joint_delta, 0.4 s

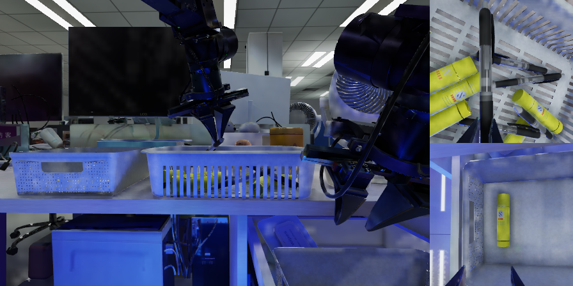R joints 32 74 27 -13 8 36, 246 -170 8, 48 14 -87, -4 -98 -18, 33. L joints -36 137 134 -61 -7 -56, 470 -11 107, 40 -15 -90, 32 -90 30, 9. Camera -31 -9 103, 100 1 -2, 1 -100 0

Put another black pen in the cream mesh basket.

R500500500500500500501 L497466496494499498491
